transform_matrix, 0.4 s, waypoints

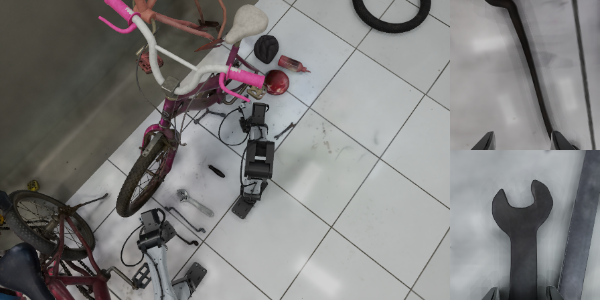R 224 -525 17, 47 -28 -83, -51 -86 0, 25. L 196 103 118, 7 -3 -100, -27 -96 1, 30. Camera 6 -77 1420, 15 -18 -97, -81 -59 -1
right matrix: 0.719 -0.507 0.474 0.224 -0.421 -0.862 -0.284 -0.525 0.553 0.004 -0.833 0.017; gripper: 0.025
left matrix: 0.961 -0.268 0.066 0.196 -0.267 -0.963 -0.028 0.103 0.071 0.010 -0.997 0.118; gripper: 0.030

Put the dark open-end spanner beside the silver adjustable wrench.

right matrix: 0.720 -0.507 0.474 0.224 -0.426 -0.862 -0.276 -0.524 0.548 -0.003 -0.836 0.010
left matrix: 0.961 -0.269 0.066 0.196 -0.267 -0.963 -0.028 0.103 0.071 0.009 -0.997 0.118
